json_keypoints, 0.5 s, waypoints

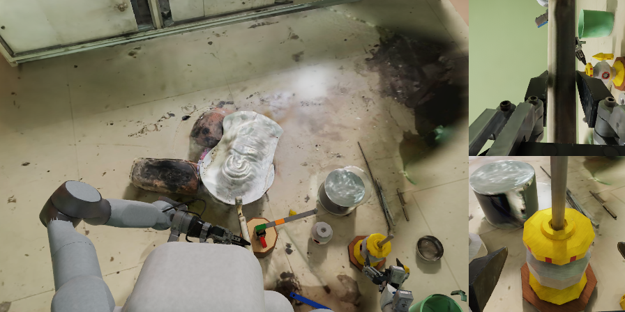R 301 -544 164, 86 -9 -50, -11 -99 0, 101. L 286 -79 280, -27 -96 0, 0 0 -100, 26. Camera -7 -37 1476, 45 1 -89, 5 -100 2
{"right": {"points": [196.9, -532.4, 223.8, 307.0, -483.5, 164.3, 294.1, -603.6, 164.5]}, "left": {"points": [318.6, 36.6, 279.8, 286.6, -79.2, 257.3, 286.4, -79.0, 302.9]}}

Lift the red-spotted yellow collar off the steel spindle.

{"right": {"points": [239.9, -535.9, 199.4, 349.5, -486.0, 139.7, 337.4, -606.6, 139.8]}, "left": {"points": [318.5, 36.6, 279.6, 286.5, -79.1, 270.1, 286.5, -79.0, 290.1]}}
